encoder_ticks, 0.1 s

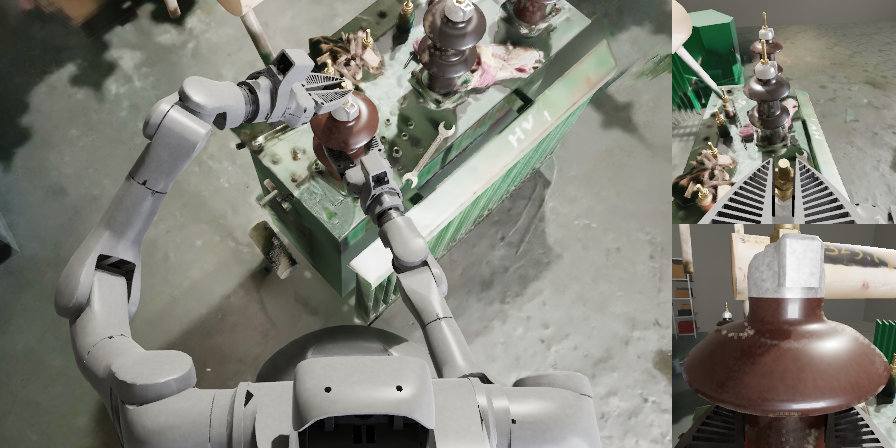R joints -56 2 -15 -80 -5 6 6, 635 14 195, 91 37 -17, 38 -92 0, 83. L joints 16 39 28 -110 -33 61 -33, 623 14 370, 46 -66 -59, -82 -57 0, 18. Camera -22 13 1410, 34 1 -94, -1 -100 -2
1412,2073,1876,1138,1993,2111,2115,83,2227,2486,2362,801,1674,2740,1674,18

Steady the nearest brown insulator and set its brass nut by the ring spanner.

1412,2073,1876,1138,1993,2111,2115,78,2220,2489,2364,803,1674,2741,1666,13
